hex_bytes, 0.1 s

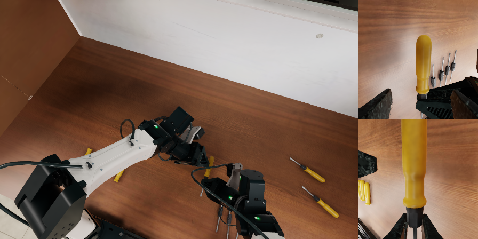R 88 685 75, -56 69 46, 66 71 -26, 13. L 66 653 138, 65 72 -26, 68 -70 -24, 55. Camera 771, 0 91 41, 100 0 0

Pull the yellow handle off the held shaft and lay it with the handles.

800800800800800800FFF85D8138778007F480F664
